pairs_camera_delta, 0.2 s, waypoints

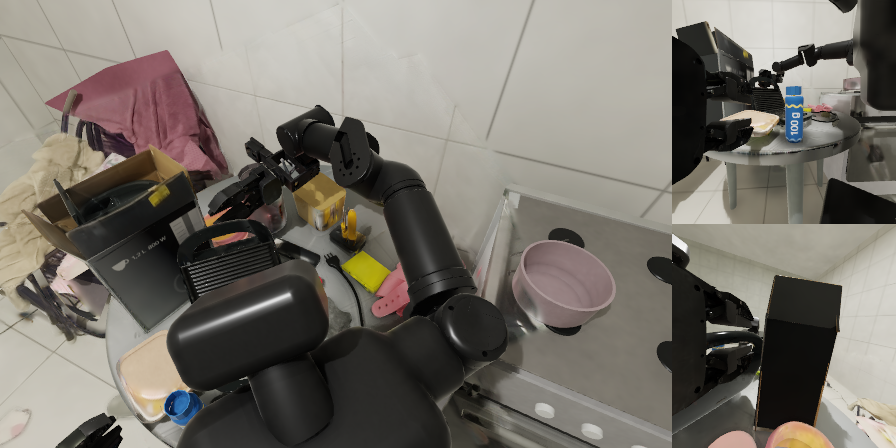R -266 -15 806, -74 56 -37, -4 52 85, 34. L -394 358 636, 56 -48 68, -8 78 62, 27. Camera 808, -1 -68 -73

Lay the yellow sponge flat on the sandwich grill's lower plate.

R: position x=+2 y=-2 z=+6 rotation rx=+0.7 ry=+1.0 rz=+0.3 grip=+1 | L: position x=+0 y=+0 z=+0 rotation rx=+0.0 ry=+0.1 rz=+0.0 grip=+1
